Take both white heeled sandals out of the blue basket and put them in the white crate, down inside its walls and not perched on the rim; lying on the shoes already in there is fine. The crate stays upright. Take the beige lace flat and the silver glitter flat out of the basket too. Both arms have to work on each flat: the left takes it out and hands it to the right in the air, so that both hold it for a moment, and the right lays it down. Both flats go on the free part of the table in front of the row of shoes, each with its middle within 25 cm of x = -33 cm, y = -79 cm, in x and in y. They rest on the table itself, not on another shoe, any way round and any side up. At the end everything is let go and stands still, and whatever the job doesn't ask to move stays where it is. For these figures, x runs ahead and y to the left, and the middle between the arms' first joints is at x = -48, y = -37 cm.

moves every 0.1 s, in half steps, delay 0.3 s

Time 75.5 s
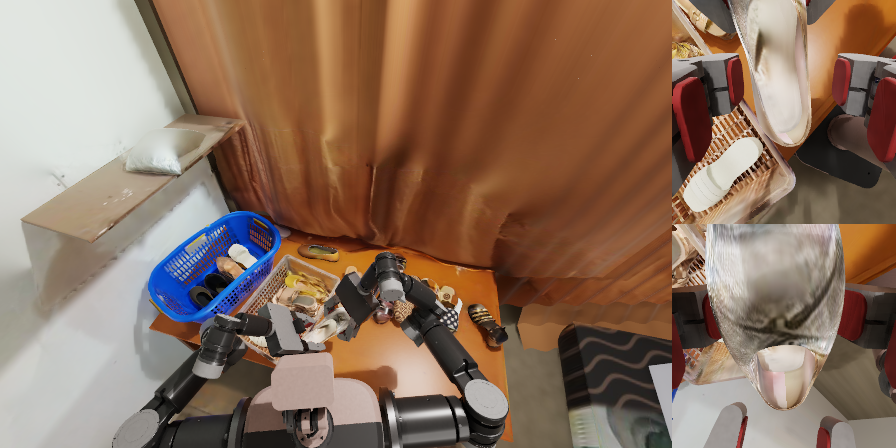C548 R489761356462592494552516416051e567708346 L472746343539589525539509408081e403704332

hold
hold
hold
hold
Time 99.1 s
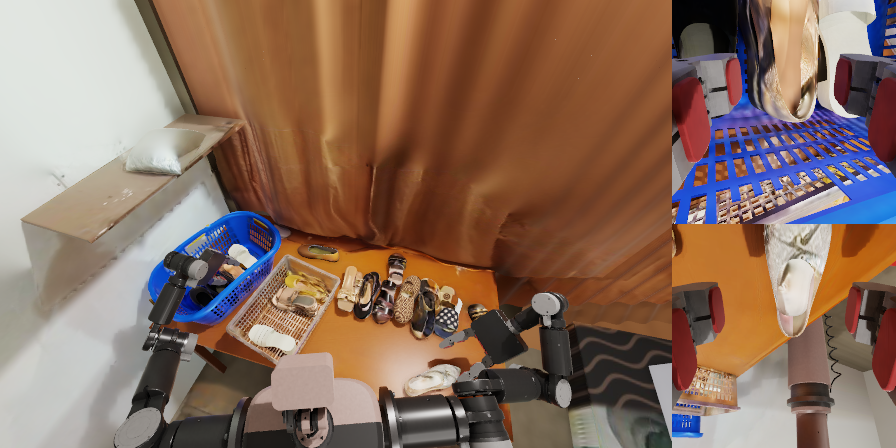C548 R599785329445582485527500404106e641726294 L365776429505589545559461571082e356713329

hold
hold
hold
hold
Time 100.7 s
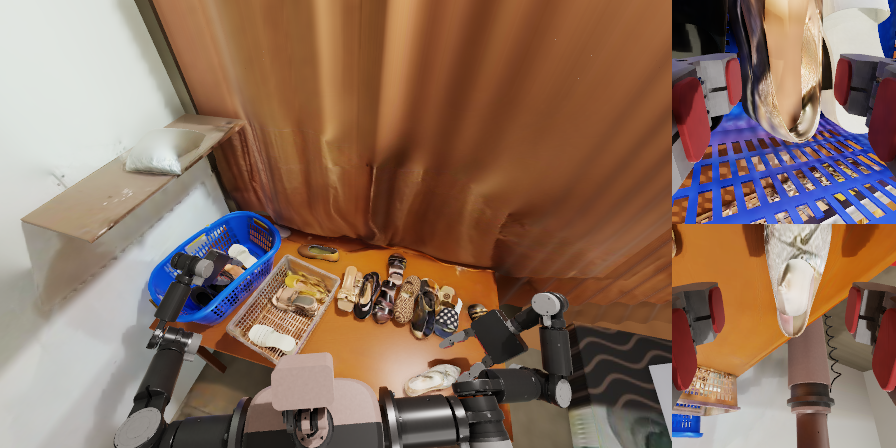C548 R599785329445582485527500404106e641726294 L366785434505589546560461570080e359713330

L500510506
L500508504e514500505
L502506504e514500503
L504506504
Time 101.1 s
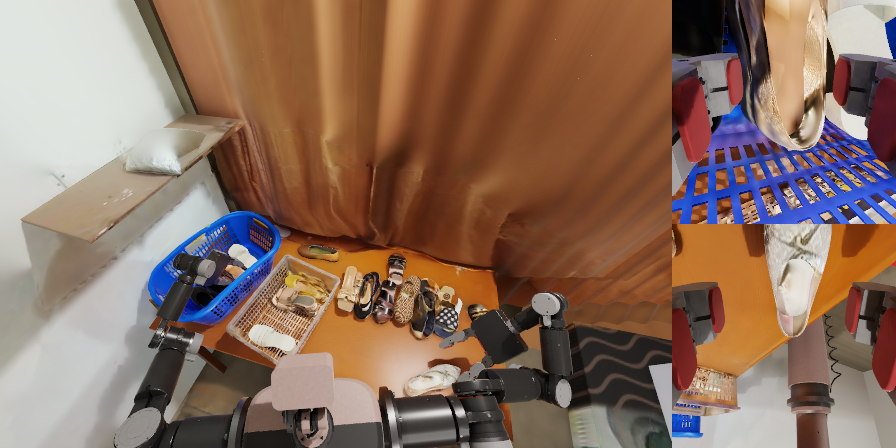C548 R599785329445582485527500404106e641726294 L366787435505589545560461570080e360713331

L500508502
L500506502
L500506504
L500506504
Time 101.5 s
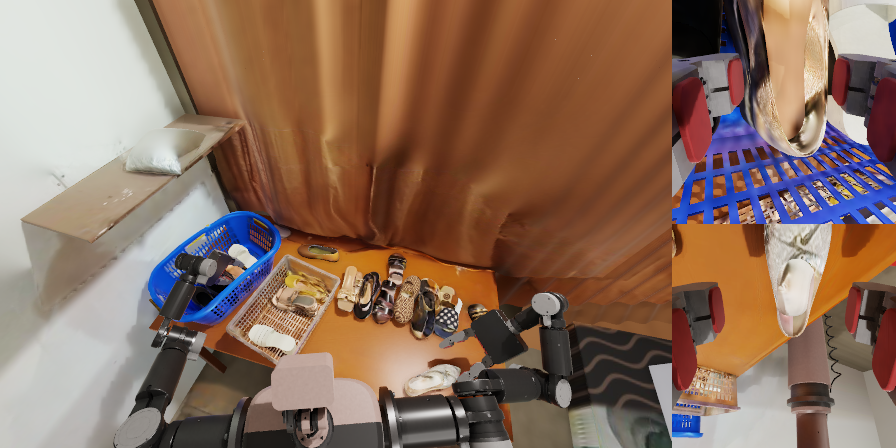C548 R599785329445582485527500404106e641726294 L366789436505589545560461570081e362713331

L502504502
L502504502
L500504502
L500504502
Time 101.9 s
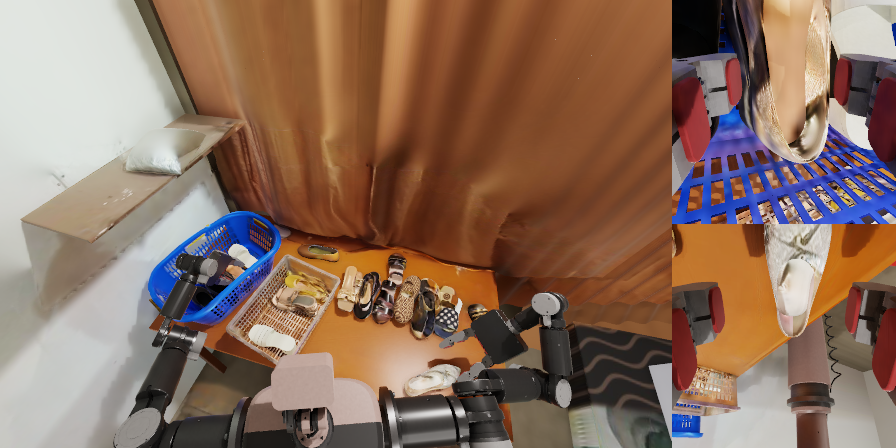C548 R599785329445582485527500404106e641726294 L366790437505589545560461570082e362713331

L500504502
L500504502
L500504502
L502504502
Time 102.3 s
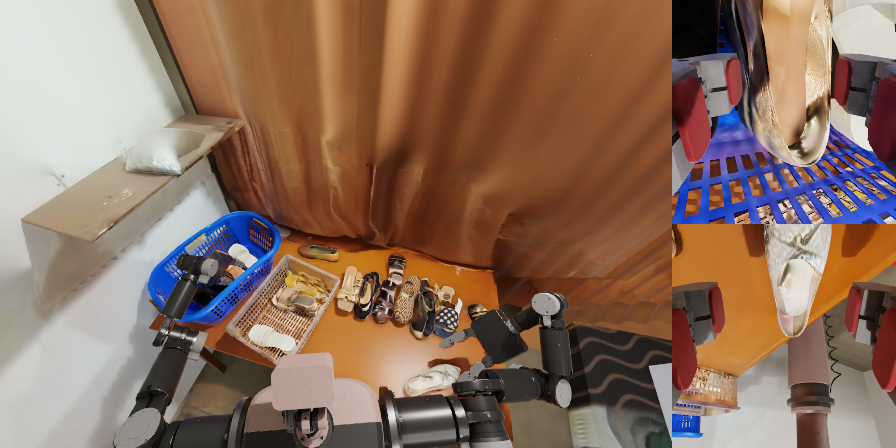C548 R599785329445582485527500404106e641726294 L365791437505589545560461570079e363712332

L502504502
L500504502
L500504502
hold
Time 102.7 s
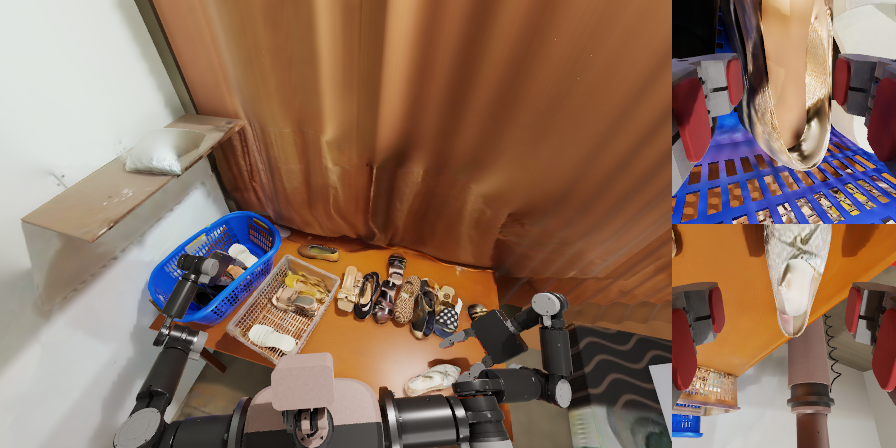C548 R599785329445582485527500404106e641726294 L365792438504589545560461570081e363712332

hold
hold
hold
L500500500500500502460
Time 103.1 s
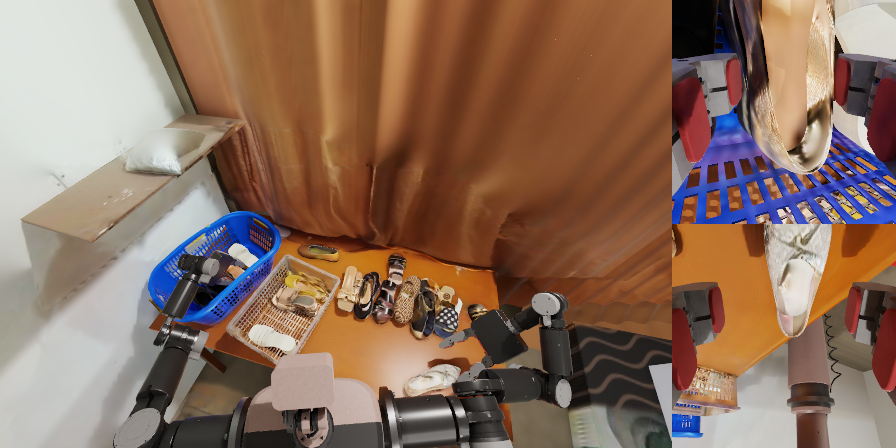C548 R599785329445582485527500404106e641726294 L365792438504589545560461570081e364712332

L500500500500500502460
L502500500500500500460
L500500500500500500470
L498500500500500500474
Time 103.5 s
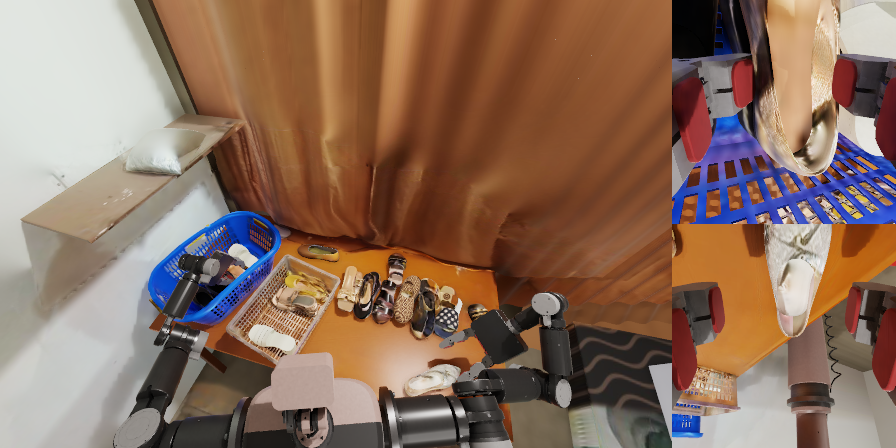C548 R599785329445582485527500404106e641726294 L366792438504589545560461570049e364712332

L500500500500500500474
L500500500500500500474
hold
hold
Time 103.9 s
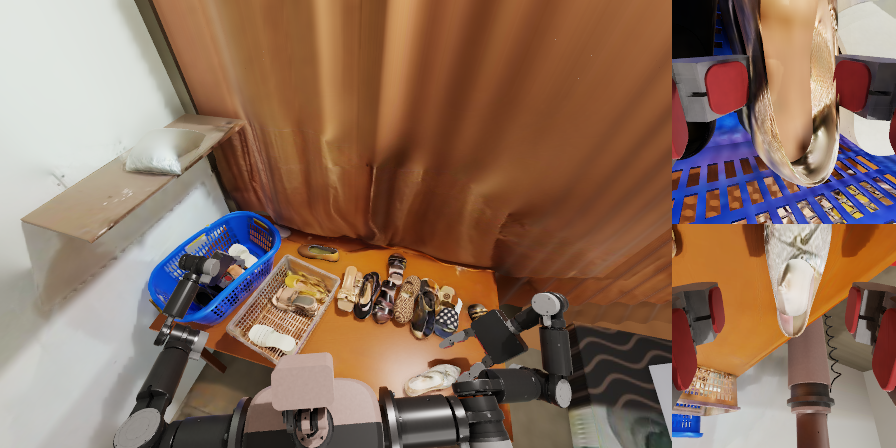C548 R599785329445582485527500404106e641726294 L366792438504589545560462570035e363712332

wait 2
L498488498502498500490
L496478496504496498490
L494460496508494497490
L494446496510490495490
L492428496512488495490
L494412496514488495490
L498406498514488495490
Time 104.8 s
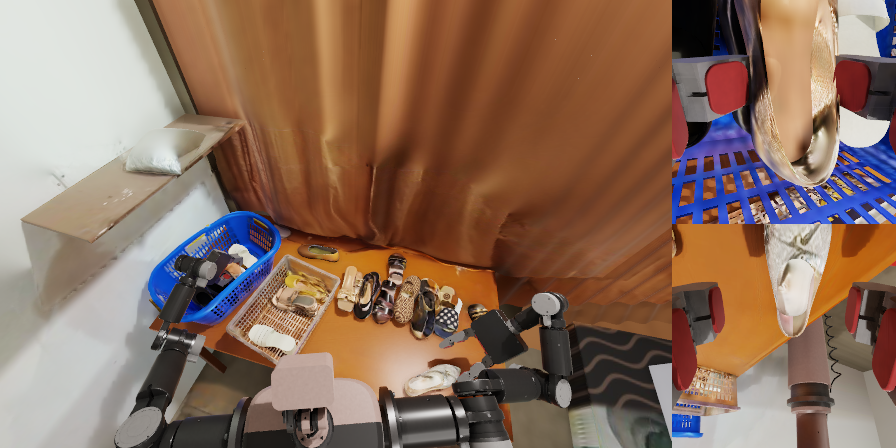C548 R599785329445582485527500404106e641726294 L366785437504587549557457570036e360716330

L502406502512490495490
L508406504512490495490
L510404507512490495490
L511412509508494497490
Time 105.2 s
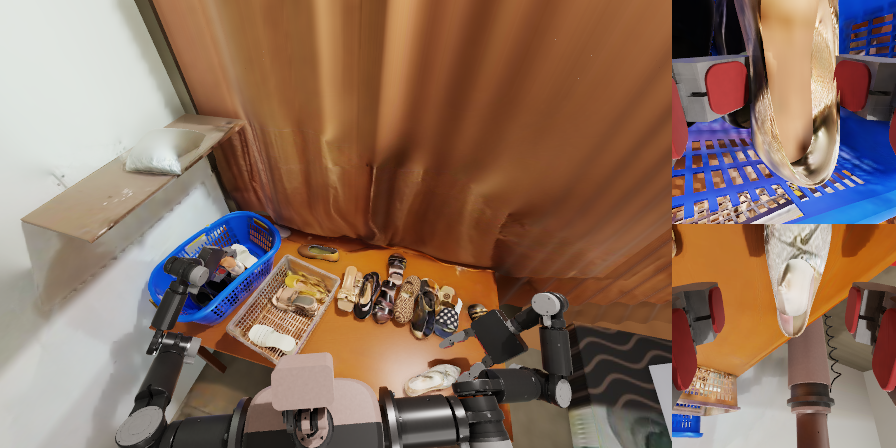C548 R599785329445582485527500404106e641726294 L365768436503582557548449571036e356718328

L513418511506494496490
L513434511506496498490
L509452509504498498490
L506476504
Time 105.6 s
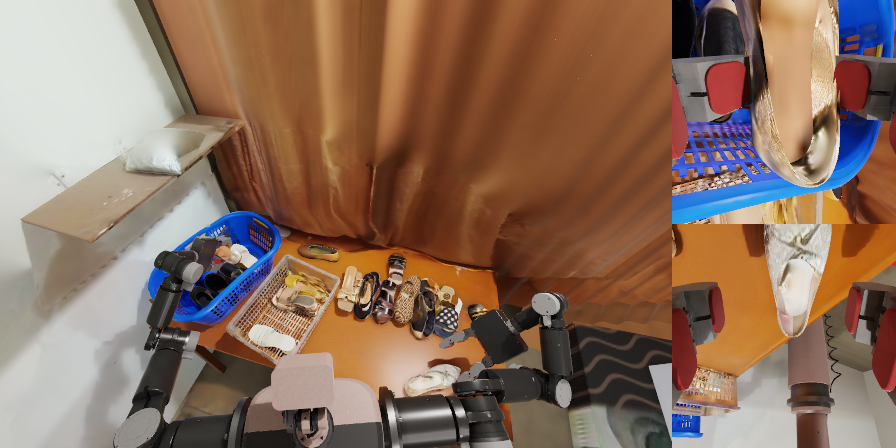C548 R599785329445582485527500404106e641726294 L366747438501577563541442570036e357711330

L502490500
hold
hold
hold
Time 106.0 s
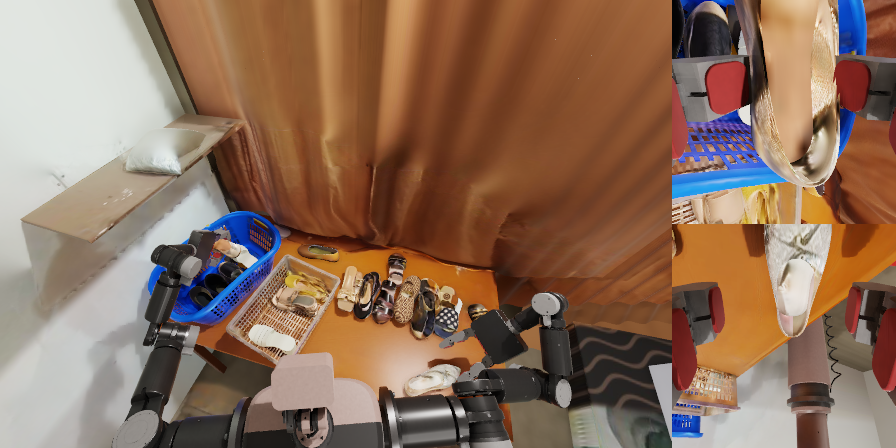C548 R599785329445582485527500404106e641726294 L367741438501576565540440570036e359706330

hold
L540500498500512504490e508502502
L645504481499542514490e531504510
L770510441498582526490e559506518
L856524376498616534490e583504521
L718518409499572522490e553502511
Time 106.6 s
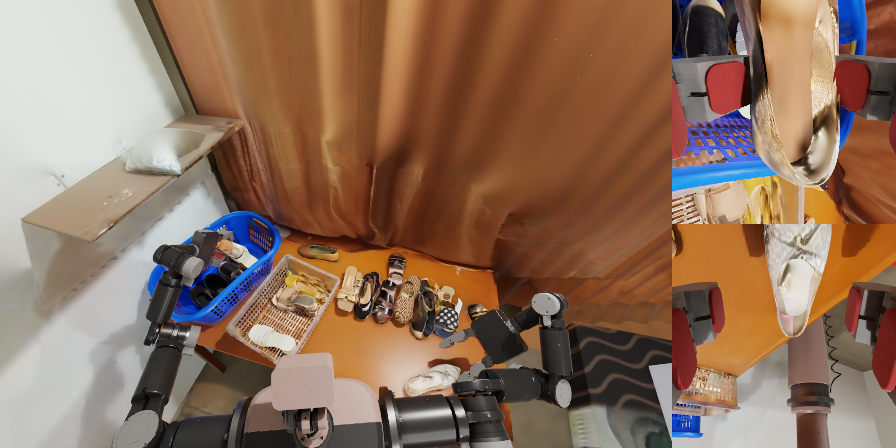C548 R599785329445582485527500404106e641726294 L376741438504577564547442566036e361706331

L715526359502582526490e562502508
L786548249505628540490e592504508
L685534321504586524490e562502504
L626536315506580524490e558500498
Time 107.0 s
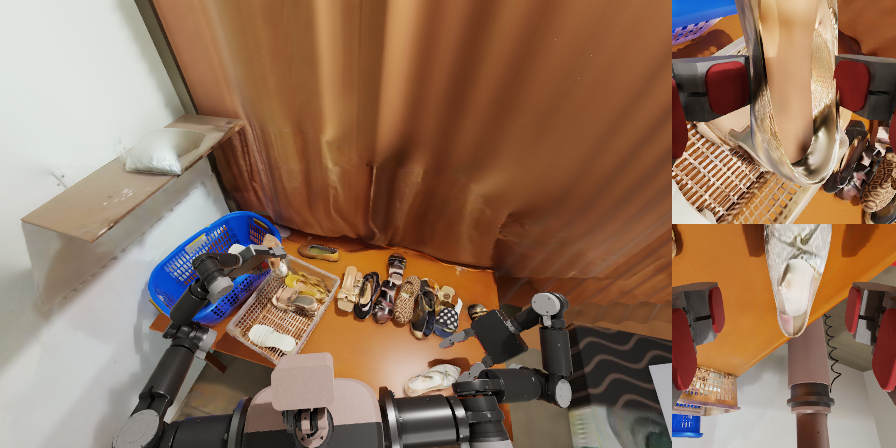C548 R599785329445582485527500404106e641726294 L432745417528580553588456521035e374706334

L630552244510610535490e581496493
L598550252510604533490e577496491
L537532352509562521490e547496493
L511512445504524506490e516500497
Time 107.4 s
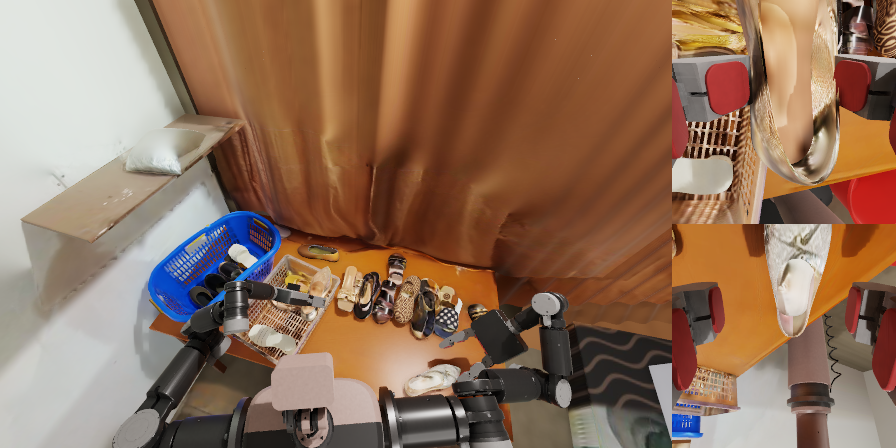C548 R599785329445582485527500404106e641726294 L472754371540587530584479450035e388706335

L502502492
hold
hold
hold
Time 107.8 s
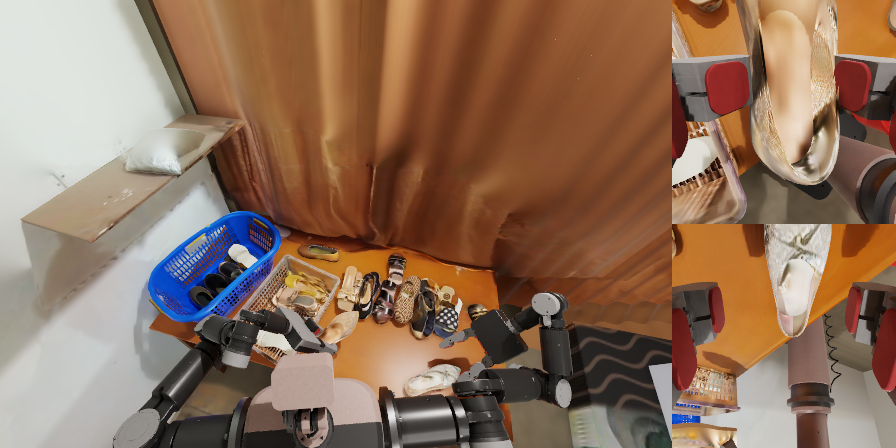C548 R599785329445582485527500404106e641726294 L481759344538590518560491420035e398706334

R496502504500500502500e498504504
R479502513500502506500e493512512
R456502527499504510500e487522521
R433500542499502514500e478530535
R413492553499500518500e469534552
R394482564501498520500e458534566
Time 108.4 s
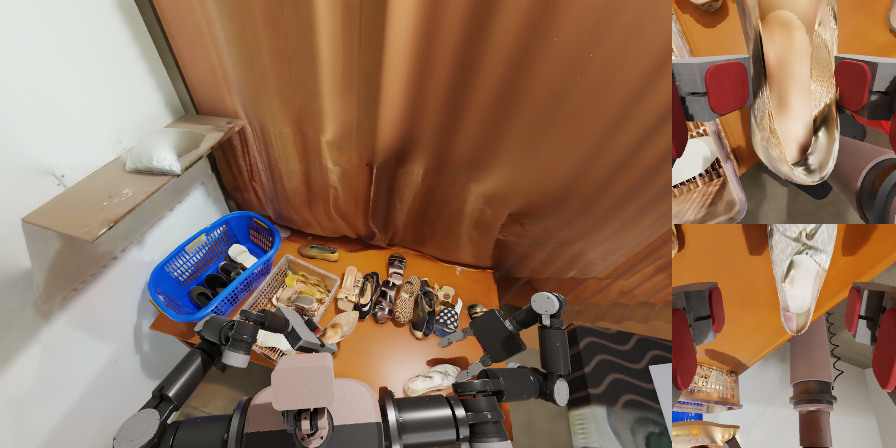C548 R596785331443580485526500403106e640728296 L481759344538590518560491420035e398706334

R376470568501494520500e447528579
R362458568503488516500e436514590
R352442565505484510500e424496599
R350430559508480506500e413476605
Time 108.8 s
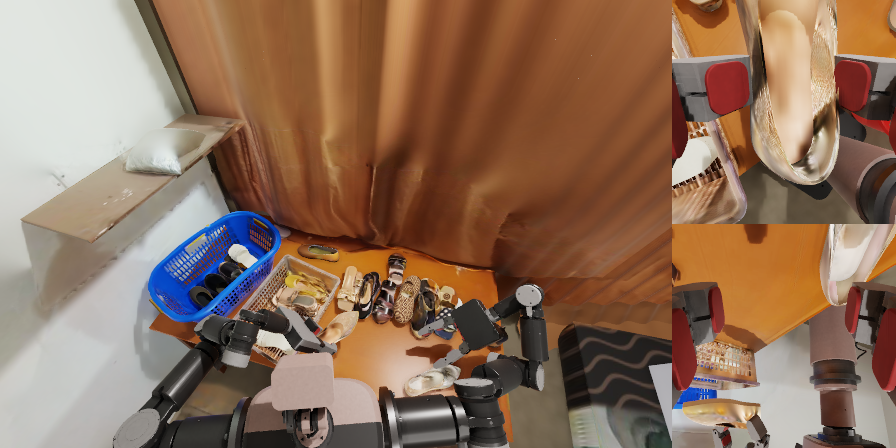C548 R576783343433572484525502403106e633734308 L481759344538590518560491420035e398706334

R351420547512476501500e408454600
R356414533516476493500e402436592
R366414522521476489500e401422578
R381418513523478487500e404412562
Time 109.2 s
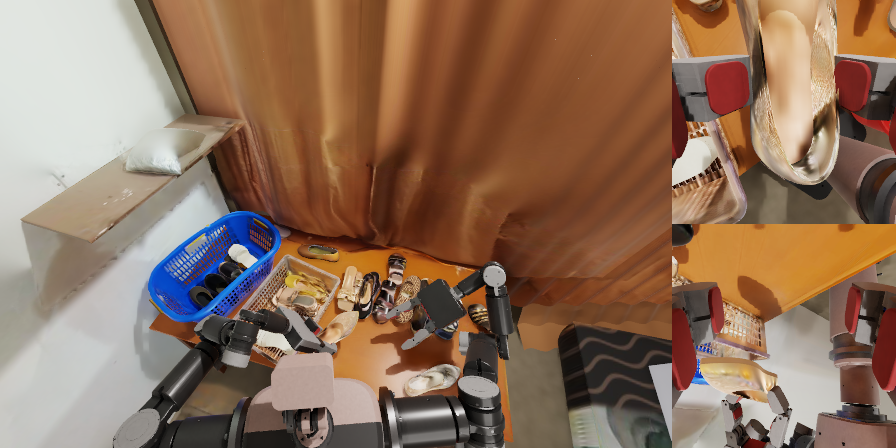C548 R542769357431569478538508408106e614730330 L481759344538590518560491420035e398706334

R398426504523482483500e411410545
R414436499523484483500e420416529
R434448496523488485500e435428516
R454462495517492489500e453448507
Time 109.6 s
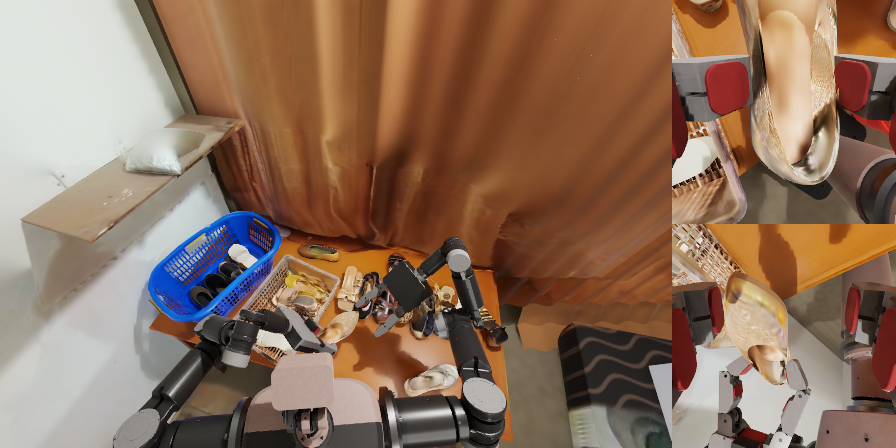C548 R517752360442579479553517417106e596715343 L481759344538590518560491420035e398706334

R474480496510496495500e474470502
R490492497e490490501
hold
hold
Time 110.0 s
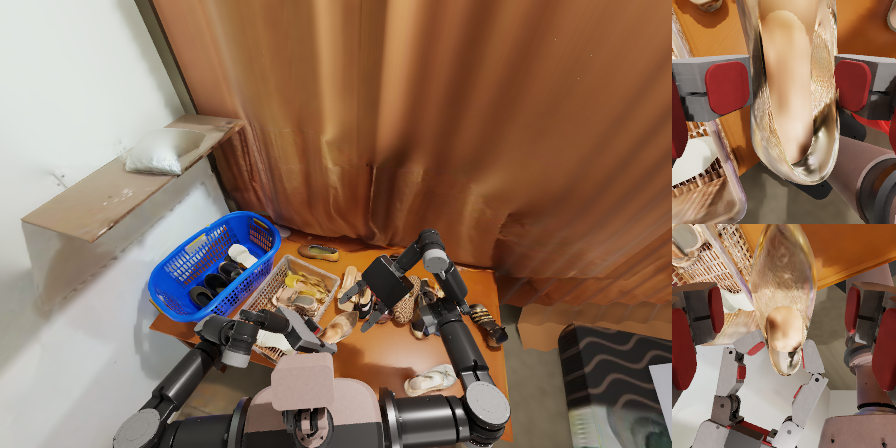C548 R506744359450585486559522423106e585703346 L481759344538590518560491420035e398706334

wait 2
R494514502e496508502
R482544505502502498500e494534502
R466574498506502498500e492562501
R453584485506500500500e492578498
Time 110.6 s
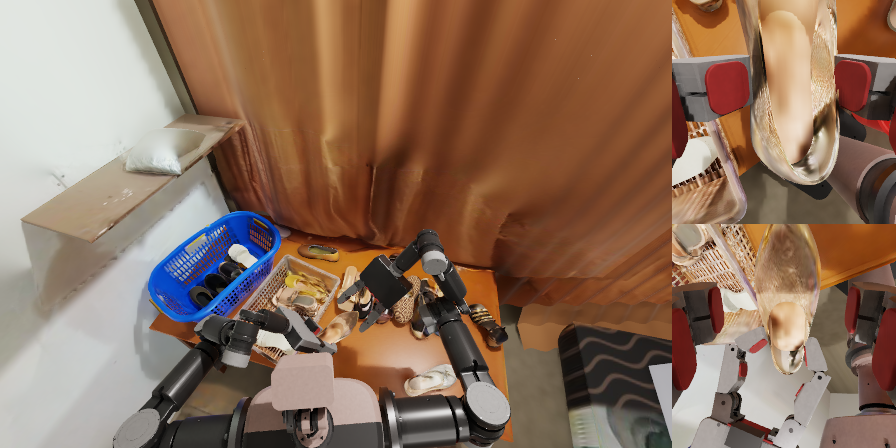C548 R506744360450585487559523423106e584704346 L481759344538590518560491420035e398706334

R453574475504498502500e490572493
R467546476502498504500e494550494
R487518487e498522496
R498504498
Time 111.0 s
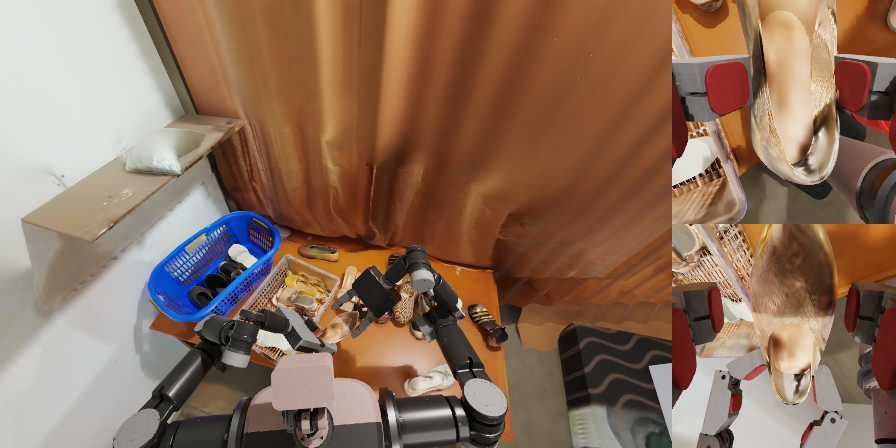C548 R497760358450586491558526423106e582715346 L481759344538590518560491420035e398706334

hold
hold
hold
R500500498500500500460
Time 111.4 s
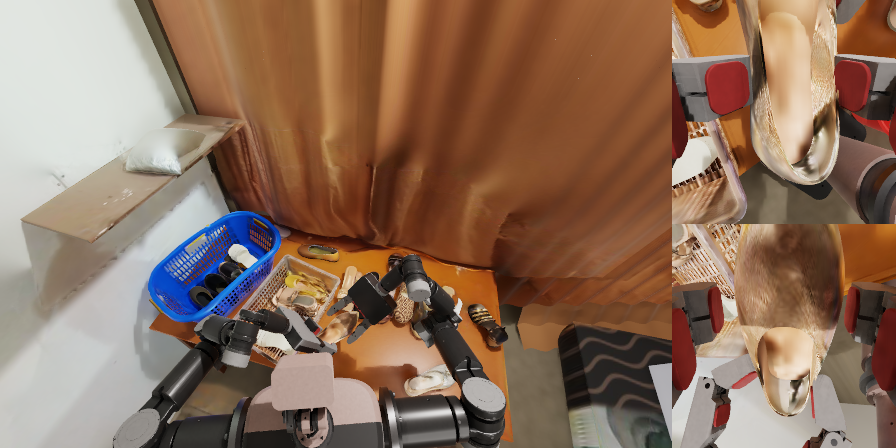C548 R495762356448585491558527423106e582720346 L481759344538590518560491420035e398706334

R500500500500500500460
R500500500500500500460
R500500500500500500460
R500500500500500500460
R500500500500500500460
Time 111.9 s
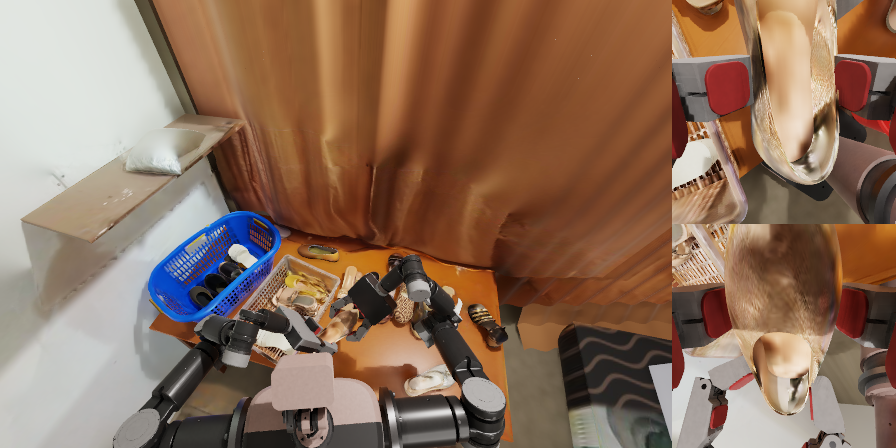C548 R495763356449585491559527424065e582720346 L481759344539590519559491420034e398706334

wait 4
L500500500500500500540
L498498498500500500540
L498498498500500500540e524522494
L500498500502502500520e531528492
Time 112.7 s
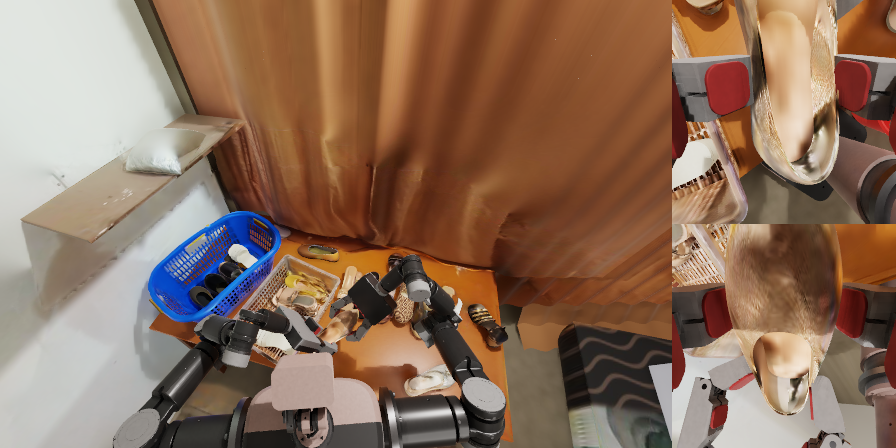C548 R495763356449585491559527424065e582720346 L481759344539590519559491420034e398706333

L504498496500502500519
L502498498500502500507
L498486496
L494476494502502498500e512500495
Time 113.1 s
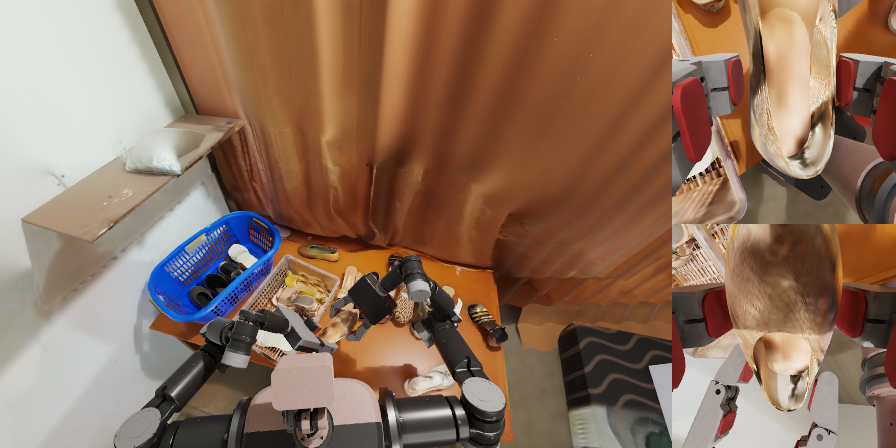C548 R495763356449585491558527424065e582720346 L481759344539590519561490421087e401709333

L496454496504504492500e510498497
L500440496505504488500
L504444506505504488500
L507456512507504486500
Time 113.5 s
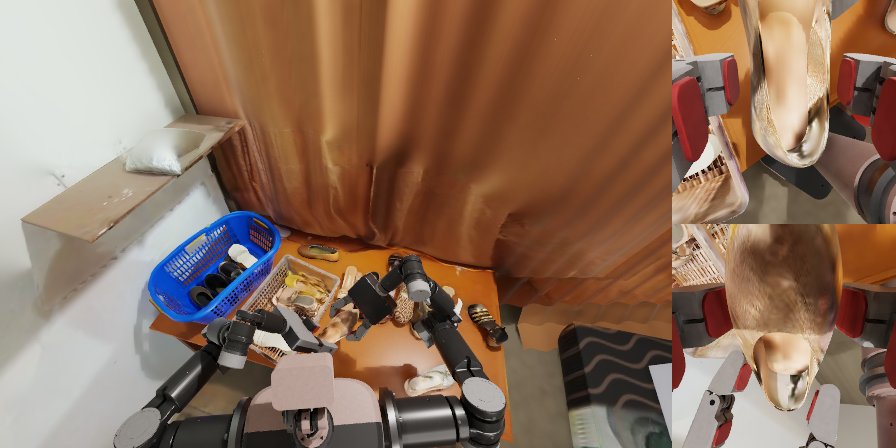C548 R495763356449585491558527424065e582720346 L480754343541589519560490420083e402708332

L503476508504502492500
L500494502
hold
hold
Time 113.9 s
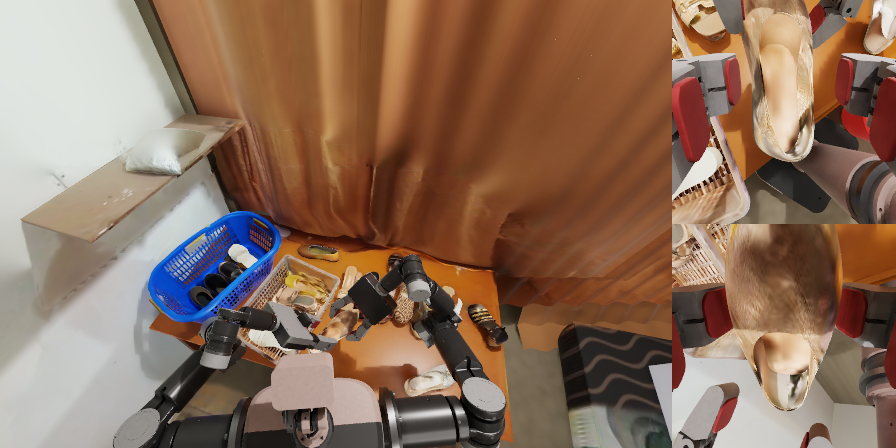C548 R495763356449585491558527424065e582720346 L481745344548585521557488419085e401707333

hold
hold
hold
hold
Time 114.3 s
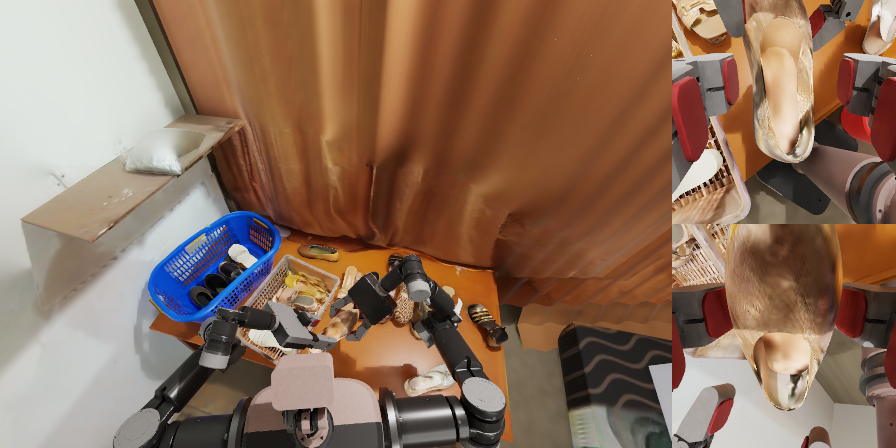C548 R495763356449585491558527424065e582720346 L481745345548585522557488419086e401707333

hold
hold
hold
hold
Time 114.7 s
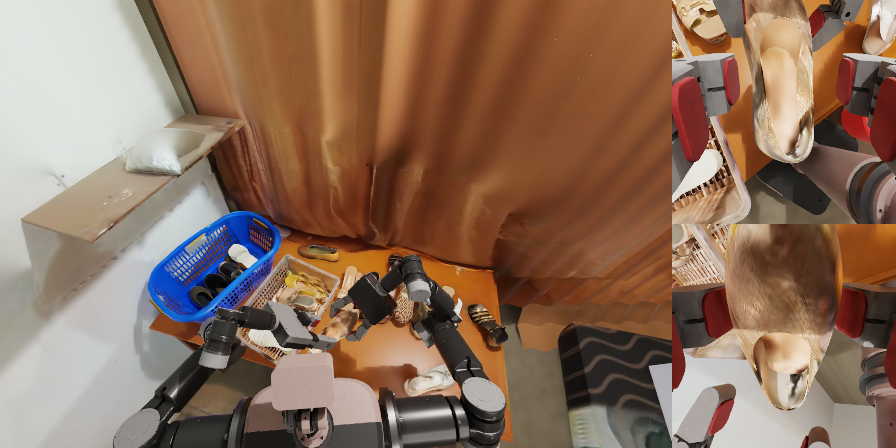C548 R495763356449585491558527424065e582720346 L481745345548585522557488419083e401707333

hold
hold
hold
hold
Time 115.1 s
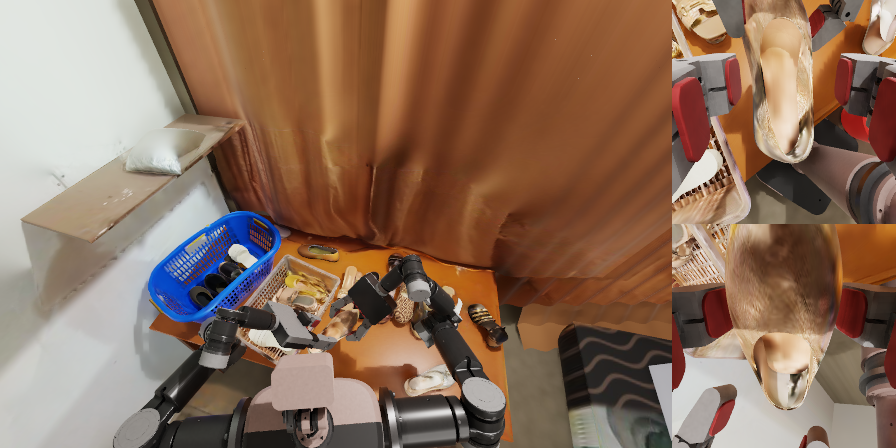C548 R495763356449585491558527424065e582720346 L481745345548585522557488419085e401707333

hold
hold
hold
hold
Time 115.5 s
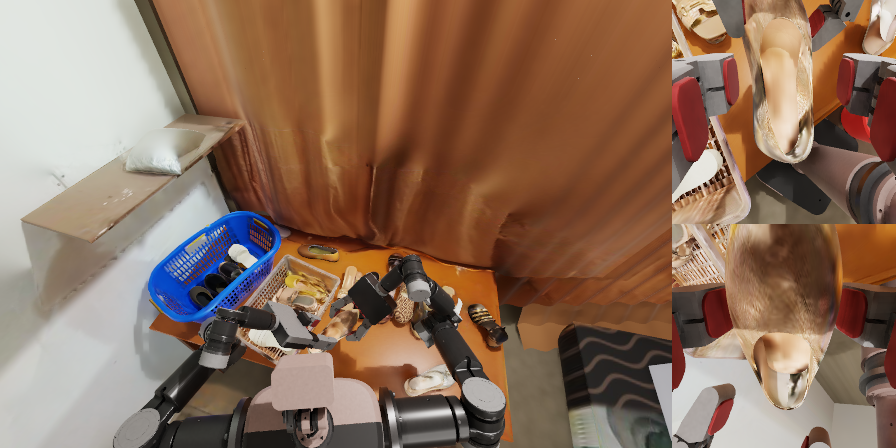C548 R495763356449585491558527424065e582720346 L481745345548585522557488419086e401707333

hold
hold
hold
hold
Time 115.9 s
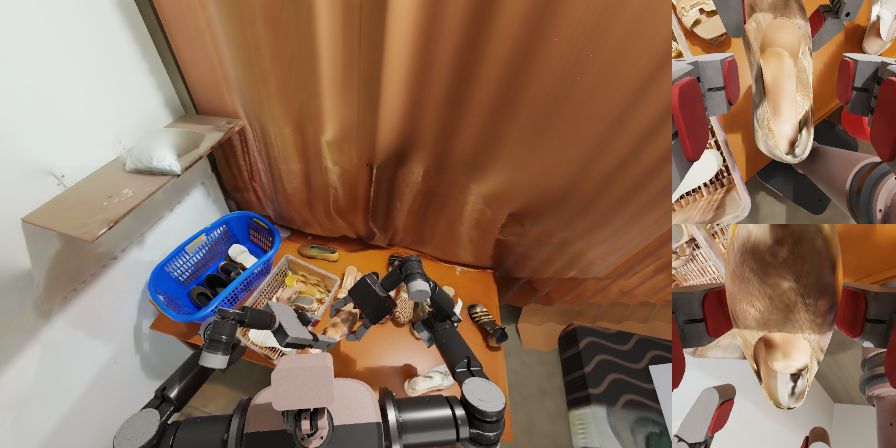C548 R495763356449585491558527424065e582720346 L481745345548585522557488419085e401707333

R504508502498502500490e506506498
R520528507492508503490e527530492
R541556513486516507490e556560477
R563586514482524507490e579578461
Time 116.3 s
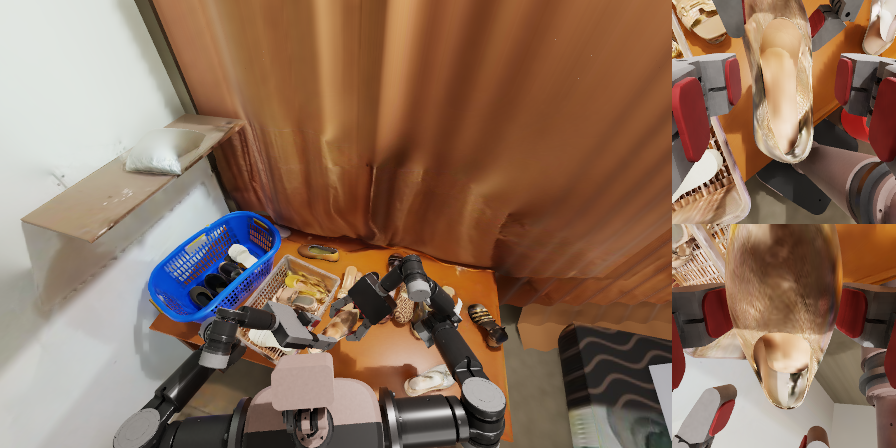C548 R495763356448585491558527423065e584723344 L481745345548585522557488419087e401707333

R586608507478530503490e594586444
R606622497478532499490e603580424
R617626481480532495490e604568410
R624622466483528489490e600548404
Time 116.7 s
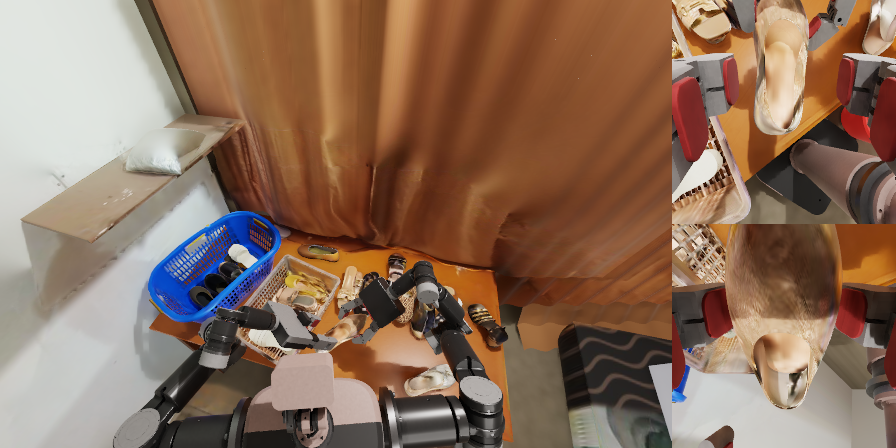C548 R505776358443582489546520414065e595733339 L481745345548585522557488419086e401707333

R619610455485522487490e588526409
R605590452489516487490e573512420
R583564457491512487490e552500439
R550536471495506492490e530496466
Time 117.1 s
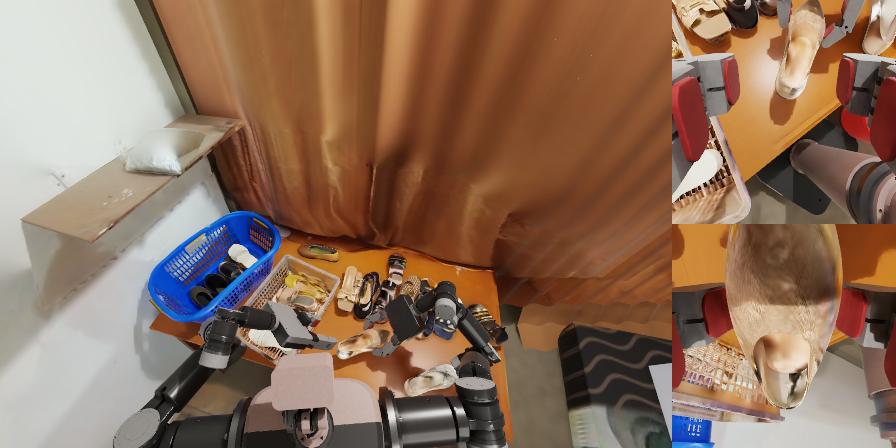C548 R529801354444583490527507404065e615745322 L481745345548585522557488419085e401707333

R519514489e511498487
R504504498
hold
hold
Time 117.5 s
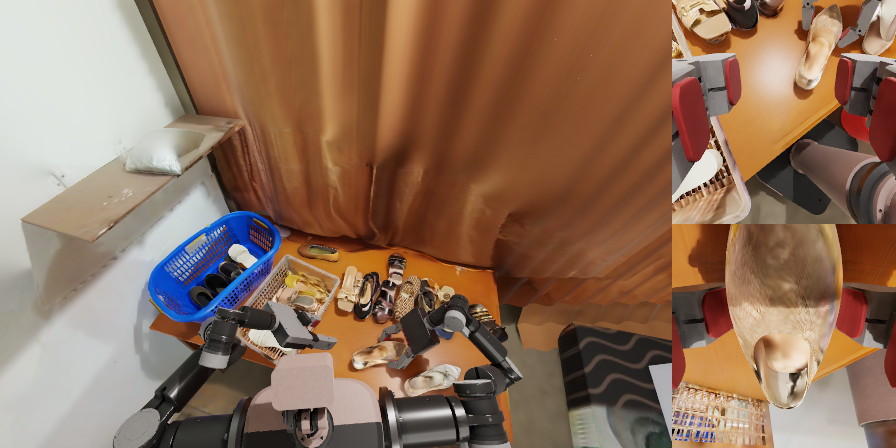C548 R543813347450586489520500402065e625746311 L481745345548585522557488419087e401707333

hold
hold
hold
hold
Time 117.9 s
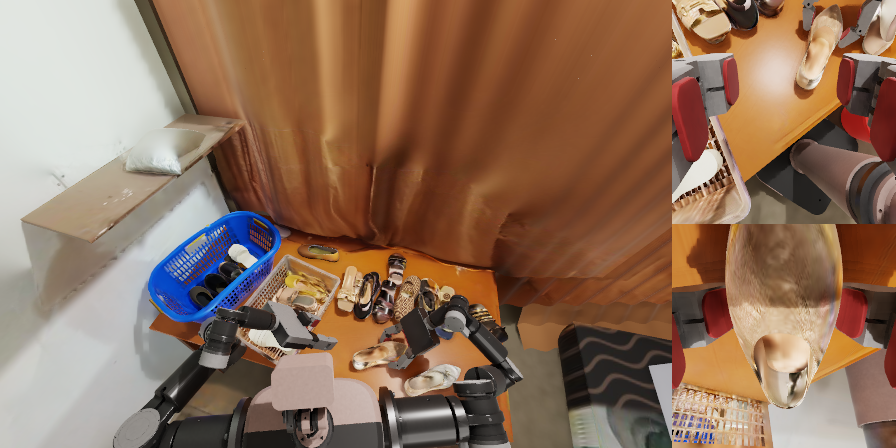C548 R543813347450586489520500402065e625746311 L481745345548585522557488419086e401707333

hold
hold
R500498500500500500540
R500498500500500500540
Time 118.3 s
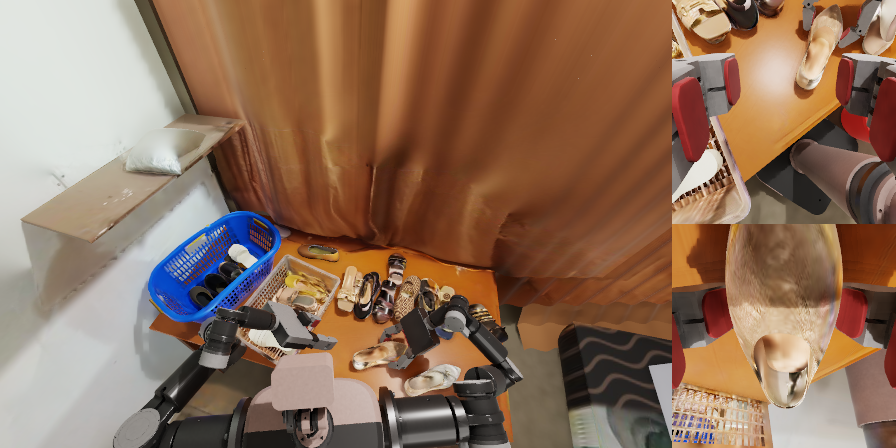C548 R543813347450586489520500402065e625746311 L481745345548585522557488419084e401707333

R500498500500500500540
R500498500500500500506
hold
R502498500
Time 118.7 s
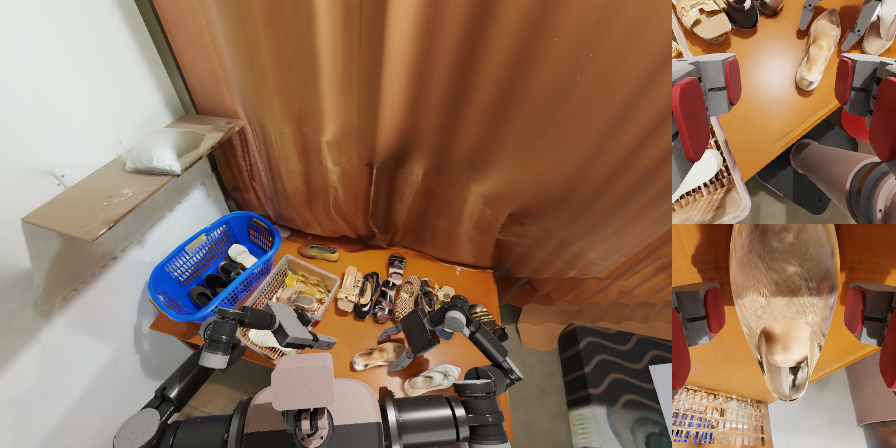C548 R543813347449586489520500402097e625746311 L481745345548585522557488419085e401707333

R504488500
R506480500
R510466503
R514454505
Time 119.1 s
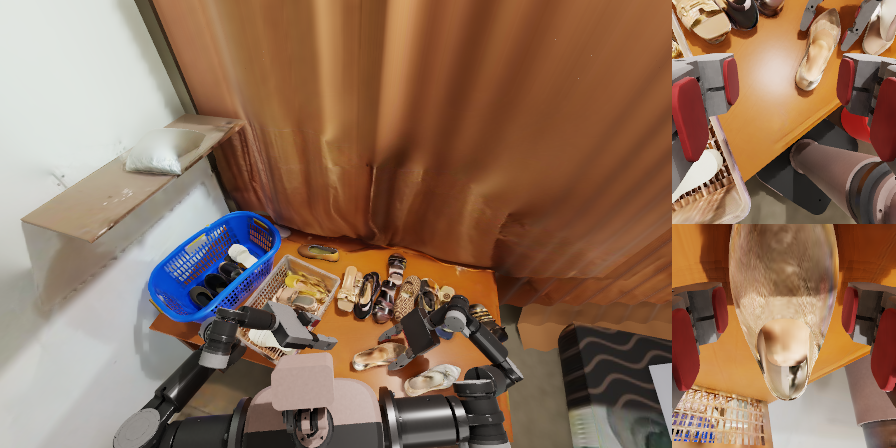C548 R543812347449586489520500402100e625746311 L481745345548585522557488419086e401707333

R516436507
R518424505
R514426507
R512430507
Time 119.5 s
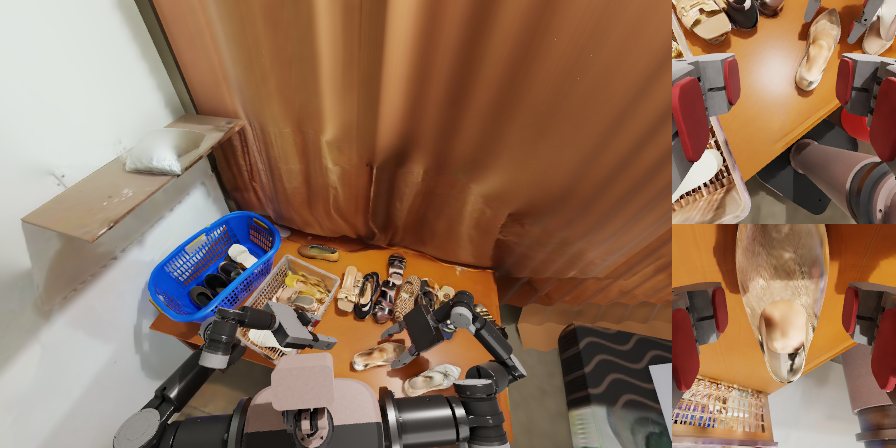C548 R545804347449585489521499402101e627741313 L481745345548585522557488419084e401707333

R508444504
R504458504
R502478502
R500494502
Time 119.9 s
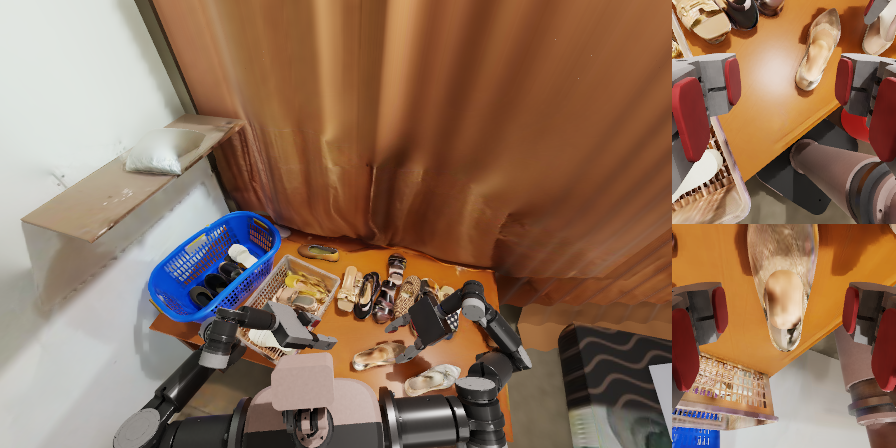C548 R548788348449585489521500402101e629732317 L481745345548585522557488419087e401707333

hold
hold
hold
hold
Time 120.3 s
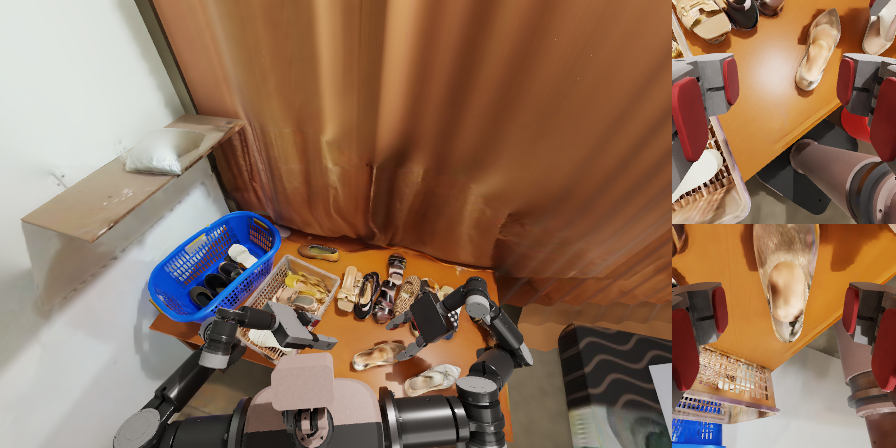C548 R548785348449586490520500402101e629730319 L481745345548585522557488419086e401707333

hold
hold
hold
hold
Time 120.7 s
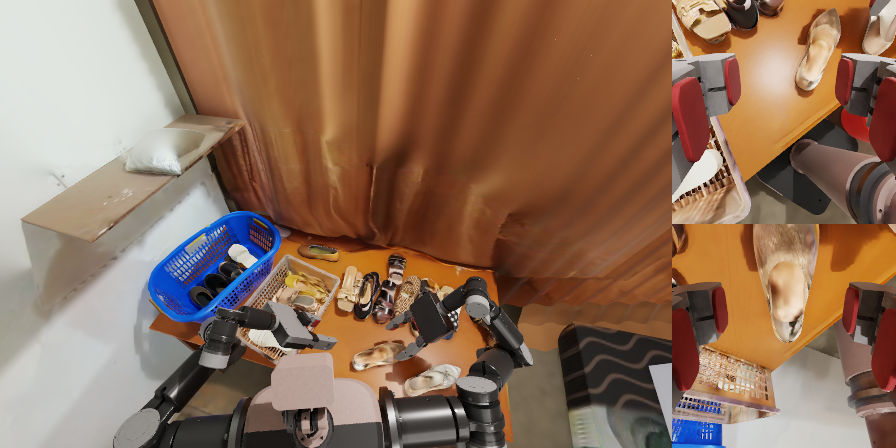C548 R548785348449586490520500402101e629730319 L481745345548585522557488419085e401707333

hold
hold
hold
hold
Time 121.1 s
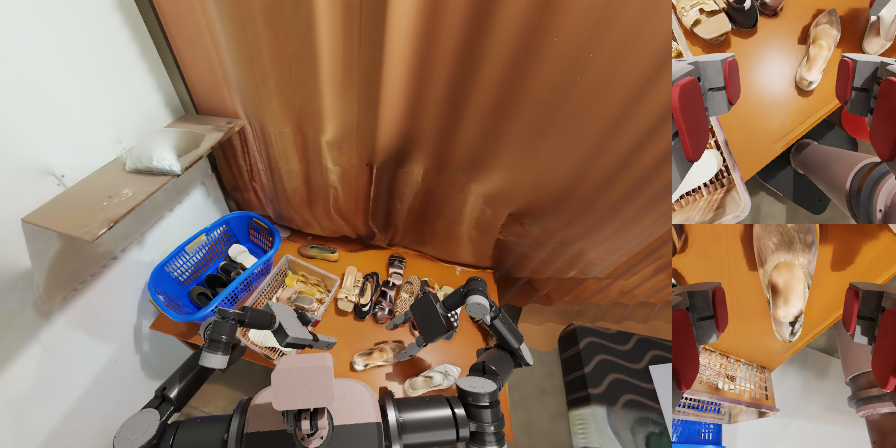C548 R548785348449586490520500402101e629730319 L481745345548585522557488419087e401707333

hold
hold
hold
hold
